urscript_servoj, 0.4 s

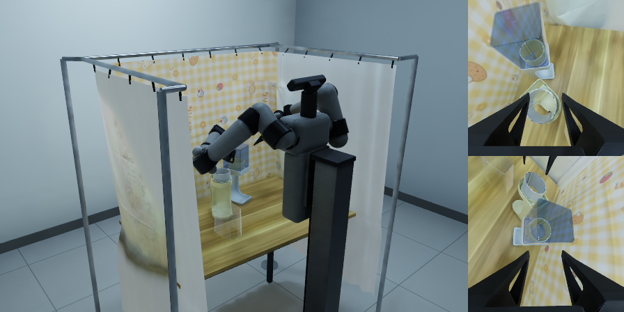R joints -68 45 -76 -51 23 -48 -49, 532 -206 324, 21 69 -70, 82 26 50, 57. L joints -33 45 -41 -125 17 48 -38, 459 7 291, 26 -61 -75, -96 -24 -14, 56. Camera -989 1159 981, 73 -60 -34, -64 -77 0
servoj([-1.1813, 0.7846, -1.3230, -0.8953, 0.3967, -0.8377, -0.8503]) # right
rq_move(95) # right
servoj([-0.5681, 0.7887, -0.7186, -2.1884, 0.2905, 0.8334, -0.6548]) # left
rq_move(96) # left

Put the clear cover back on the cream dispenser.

servoj([-1.2837, 1.0191, -1.6423, -1.4004, 0.4076, -0.6975, -0.4549]) # right
rq_move(109) # right
servoj([-0.4190, 1.3301, -0.6196, -2.4447, 0.3447, 0.5040, -0.6876]) # left
rq_move(113) # left
